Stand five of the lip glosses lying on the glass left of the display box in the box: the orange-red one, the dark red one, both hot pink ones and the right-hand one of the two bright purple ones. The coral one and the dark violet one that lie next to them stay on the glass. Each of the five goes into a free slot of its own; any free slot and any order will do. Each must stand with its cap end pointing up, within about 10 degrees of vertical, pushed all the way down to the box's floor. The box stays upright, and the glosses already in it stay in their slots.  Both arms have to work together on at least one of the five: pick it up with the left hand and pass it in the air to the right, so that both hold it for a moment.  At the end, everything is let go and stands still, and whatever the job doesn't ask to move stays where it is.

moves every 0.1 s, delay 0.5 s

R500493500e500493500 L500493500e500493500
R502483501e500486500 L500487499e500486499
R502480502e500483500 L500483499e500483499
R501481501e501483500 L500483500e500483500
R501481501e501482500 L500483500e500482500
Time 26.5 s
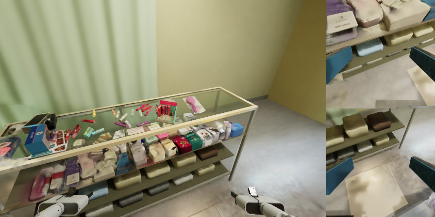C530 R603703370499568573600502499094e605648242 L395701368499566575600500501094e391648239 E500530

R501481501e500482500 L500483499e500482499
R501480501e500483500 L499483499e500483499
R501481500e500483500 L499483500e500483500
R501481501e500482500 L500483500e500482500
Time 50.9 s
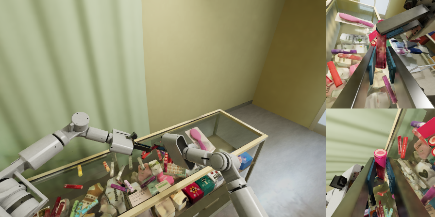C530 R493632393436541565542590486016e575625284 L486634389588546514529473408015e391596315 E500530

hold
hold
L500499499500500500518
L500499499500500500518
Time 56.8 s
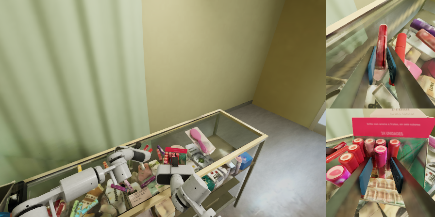C530 R515656392501544590600500499029e562627270 L472669419523566572595500470016e411610306 E500530

R491475497489496529516 L512472469499526487490
R484479496489497530506 L511473469499526486490e458480505
R480481497489498530500 L512474469499527486490e474480506
R476483498489498529500e512499511 L512475471499525487490
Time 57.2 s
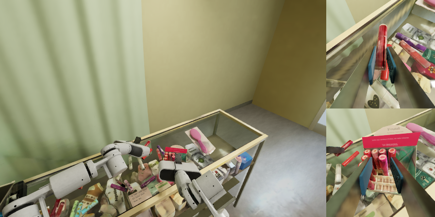C530 R514645386487551585596526499029e566629270 L475654412539564566589493454015e400609308 E500530

R473484499490497529500e513499510 L514473472498524487490
R475489506491497527500 L511481479498517490490
R475493512490498526500 L508487486498510493490
R483499517494499517500 L504493493499505497490
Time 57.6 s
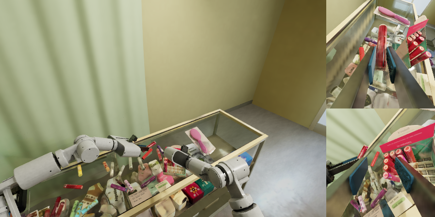C530 R509636384462553576579562496045e573629276 L480644400570555545563481425015e383603309 E500530

R491504519497499509500e508493515 L501497499
R496502511498499505500e508495511
R500499503
hold
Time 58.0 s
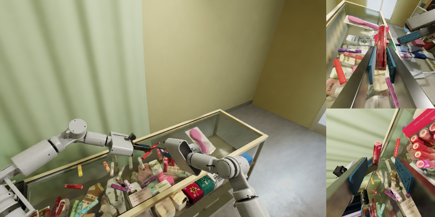C530 R496631386436541565542589485045e576628280 L485635389589542519532472410015e384599312 E500530

hold
hold
R496501502500500500480
R492502504500500500480
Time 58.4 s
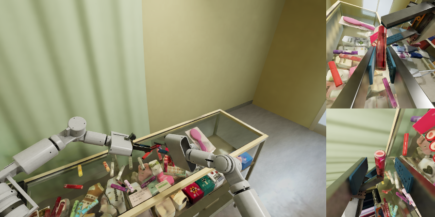C530 R494632391433537564534592482045e578627283 L485634389589541518531471409015e385598313 E500530

R495501503501500500474
R499499501501500500483
R500500500500500500492
R500500500500500500493
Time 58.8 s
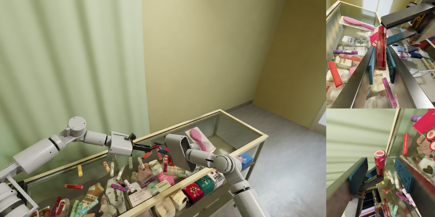C530 R494632392433537564534592482039e577626283 L485634389589541518531471409015e385598313 E500530

R500499500500500500493
hold
hold
hold
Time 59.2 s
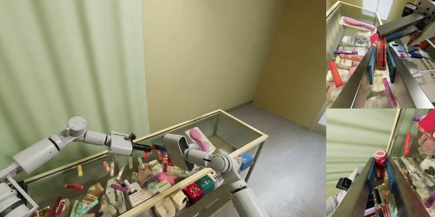C530 R492632393433537564534592483016e576626284 L485634389589541518531471409015e385598313 E500530

hold
L500500500500500500517
L500500500500500500517
L500500500500500500512
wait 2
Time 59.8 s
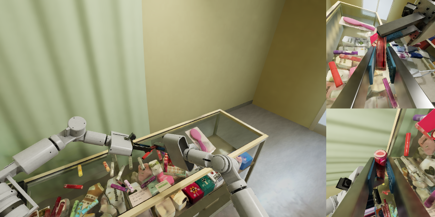C530 R492632393433537564534592483016e576626284 L485634389589541518531472409015e385598313 E500530

hold
R514498503502502498490 L490499501500498502500
R528495506504504496490 L480499502500495505500
R535499497511509491490 L482510511500488511500
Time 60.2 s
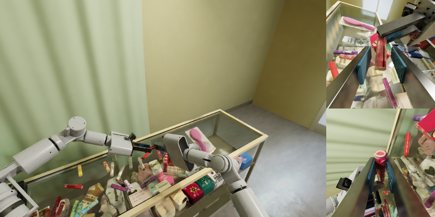C530 R492632393433537564534592483016e577627283 L485634389589541518531472409031e384598313 E500530

R537504487518514486490 L486521519500483515500
R535509482520515484490 L489525521500483517500
R532508481520515484490 L492524522500483517500
R534511481517513482490 L493525522501483517500e530513502
R535515483513512479490 L493525523501483517500e544522499
R522526493506506478490 L496529521500484515500
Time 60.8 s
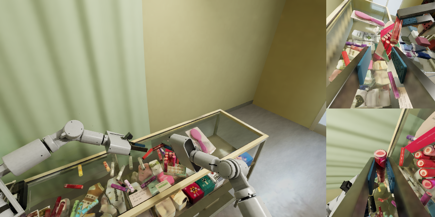C530 R507631392447533578545589493016e578631273 L479638393578554531550475417031e379597312 E500530

R507538500498501479490e499499500 L499529519500487513500
R500530504498500487490e500499507 L502523513500493507500
R497520506499500493490 L505515507e525512493
R498510503499500497490 L502508503e515512493
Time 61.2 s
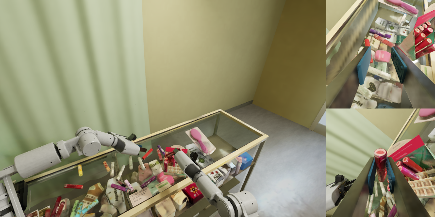C530 R521635384472520594568573504016e574637253 L475650403550571549576490436031e387596314 E500530

L502503499
hold
hold
hold
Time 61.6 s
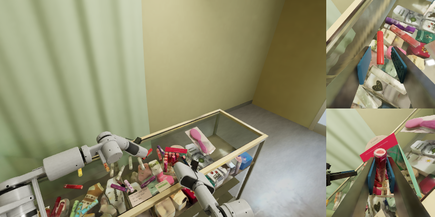C530 R522648385478528594582557502016e571637249 L475659410536576555584500445031e401599314 E500530

R499505502500499499490 L502505502500499500500
R498511504499498498490 L503510505500497501500
R497510503498499494490 L502510503
R496507501498500491490 L501507500
R495505500498500489490 L500507500
R495504501498500487490e492495509 L500508500
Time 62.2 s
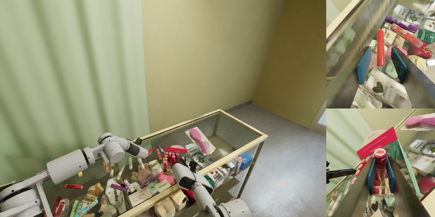C530 R522650386478528593582557503016e571637250 L475661410535576554584500446031e404602313 E500530

R495504501498501487490e495495511 L500508500e505506496
R497501501498500486490 L500507500e505506496
R496499501498500486490 L501506499
R495500501498501485490 L501505499
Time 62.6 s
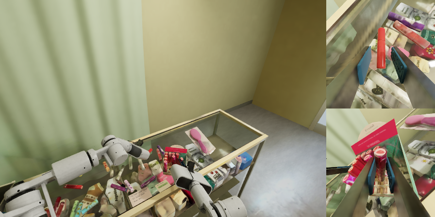C530 R520652387481532593589546502016e569636253 L475665411533576555585500448031e407602312 E500530

R492502501498500484490e493491517 L500505500
R490502501497500485490e497491523 L499504500
R491501502498500487490 L500502500
R494503502499500490490 L500502500
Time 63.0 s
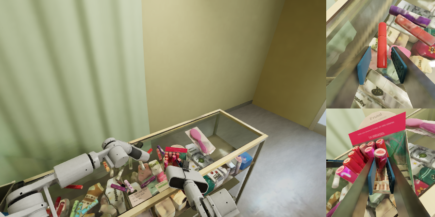C530 R519655387489540591597526500016e565633257 L476668411534576555585500448031e408604311 E500530

R497501501500500495490e502497511
Re507500508
hold
hold
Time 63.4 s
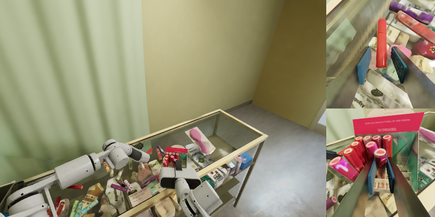C530 R516656387499545590600504500016e561629263 L475670411533576555585500448031e408604311 E500530

hold
hold
hold
hold
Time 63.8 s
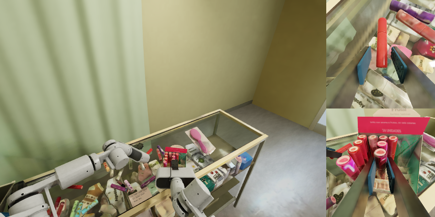C530 R514656387500545590600500500016e560628265 L476670411534576555585500448031e409604311 E500530

hold
R500500500500500500514 L500500500500500500475
R500500500500500500514 L501500500500500500475
R500500500500500500509e508501508 L501499499500500500486
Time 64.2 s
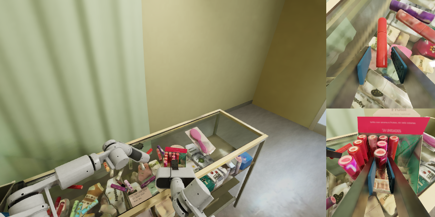C530 R514656387500545590600500500016e560628265 L476670411534576555585500448031e409604311 E500530

Re508501508 L500499499500500499493
R501488492499499503500 L500487500500500499493
R499476482498499506500 L500474500500501500493
R498470485494499517500 L503463493500507495490
R498470491490498526500e524504516 L507456485500513490490
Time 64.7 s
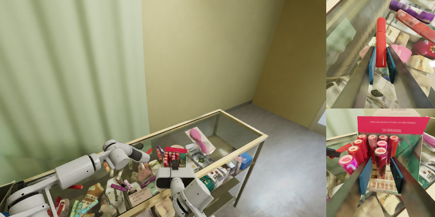C530 R514656387500545589600500500029e561628265 L476670411534576555585500448015e408604311 E500530

R495472496490498528516e527502525 L507463479500517488490
R491475499490497527516 L509469476500520485490
R485479500490497528507 L510472475499520484490
R479481501490498528500 L509474475499520484490
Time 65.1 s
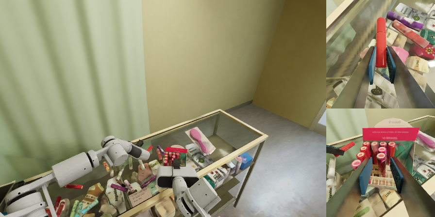C530 R513648382493549587599513501029e565630267 L478660409540575553582497443015e403603312 E500530

R474483503490498528500e510496516 L510476476499519485490
R472484505490498528500e513496517 L508477478498517486490
R474489513491497525500 L507482484499513490490
R475493519492498524500 L506487490499508493490
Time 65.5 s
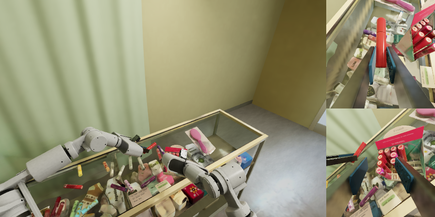C530 R509637381467553578585553499045e572630273 L481646399568564537559483421015e391601312 E500530

R485498520494499516500 L503494495499504497490
R492503518497499508500e508493516 L501498499
R496502510499500504500e508496510
R500500503
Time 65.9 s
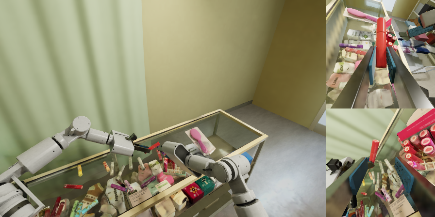C530 R499631383446548570560580492045e575628278 L484637391585550519535475410015e389599313 E500530

hold
hold
hold
R499501505500500500480
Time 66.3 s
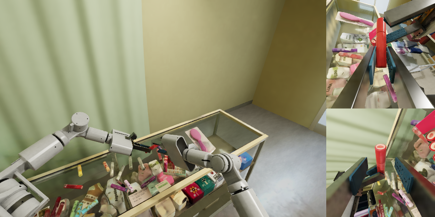C530 R493631391436540566542590486045e576626283 L485635389587547514529473408015e391597314 E500530

R497502509500500500480
R498500506500500500473
R500499501500500500483
R500500500500500500492
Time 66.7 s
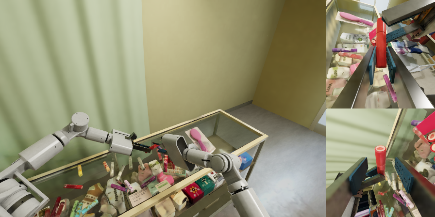C530 R493631391436540566541590486045e576626284 L485635389587547514529473408015e391597314 E500530

R500500500500500500493
R500499500500500500493
hold
hold
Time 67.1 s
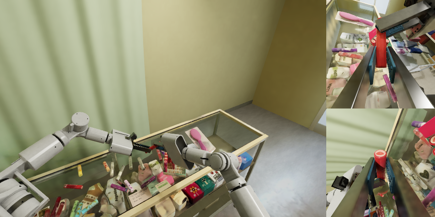C530 R493632393436540566542590486016e576625285 L485635389587547513529473408015e391597314 E500530

hold
hold
L500500500500500500518
L500499500500500500518
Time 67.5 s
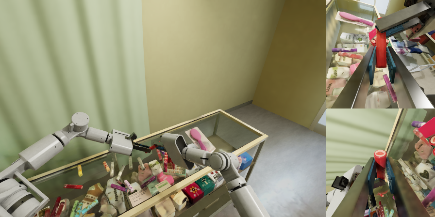C530 R493632393436540566542590486016e576625285 L485635389587547513529473408015e391597314 E500530

L500499500500500500512
hold
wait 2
R513497502503501499490 L491498496500499501500
R527493503505502498490 L483496492501498502500
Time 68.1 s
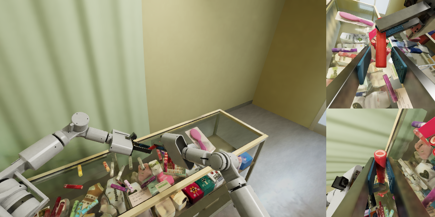C530 R493632393436540566542590486016e577625285 L485635389587547513529472408032e390597314 E500530

R534499489513507493490 L484510482502493509500
R535505475521512490490 L489523473502489515500
R532511468522513489490 L493529469503489516500
R531511467522512488490 L495528471504489516500
R533515471519510484490 L496529471504490516500
R535517476515508480490 L497529472503489516500e520532481
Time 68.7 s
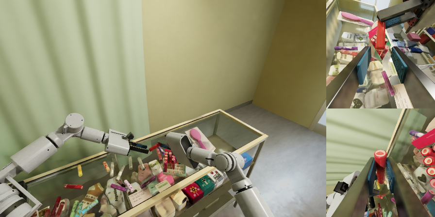C530 R502629393442535574546589494016e580629277 L480635385583552519536474410032e383601310 E500530

R521527494506504480490 L499530479503491513500e529534480
R506538510499501481490 L503529484502493510500
R500529512498500488490 L503523492500496505500
R497519508499500494490 L504515500e515515487
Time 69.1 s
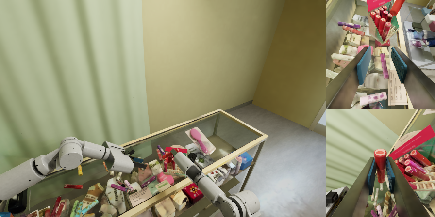C530 R517634380462517591563576512016e581639254 L478647372564569535556489418032e377610302 E500530

R498509503 L502507501e512511490
L502502499
hold
hold
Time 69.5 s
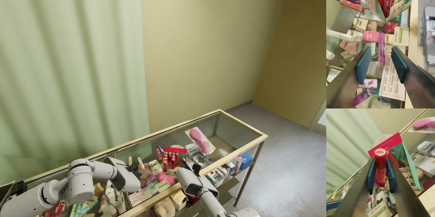C530 R522647380470522593581557513016e581640246 L479659365549577542566499425032e385620296 E500530

hold
R499505503498499500490 L502504502
R498511505497499499490 L503507505
R497509503498499495490 L502508504
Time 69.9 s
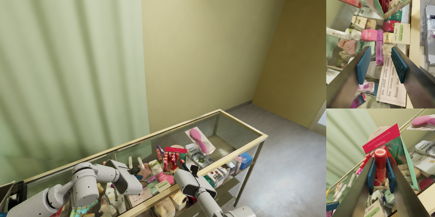C530 R521649381470523593582555513016e580640248 L479661365549576542566500425032e388623294 E500530

R496507501498500492490 L500508501e509509491
R495505501498500489490 L500507500e510510489
R494504501498500487490 L501508499
R496502501498500487490 L500508500
R496500500498500487490 L500507500
R495500500498500486490 L500506500
